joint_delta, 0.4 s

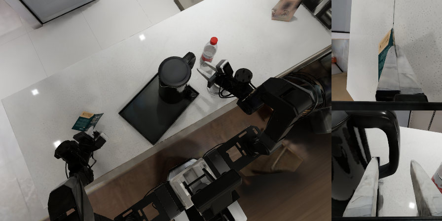R joints 4 110 -17 -83 13 -3, 410 -272 205, 94 29 -20, 29 -96 -1, 40. L joints 0 116 -41 -38 -23 81, 438 277 119, 71 -39 -58, -67 -16 -72, 1. Camera 174 56 955, 20 -12 -97, -51 -86 0

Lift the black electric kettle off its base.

R506527456519494501501 L498499499500500498499
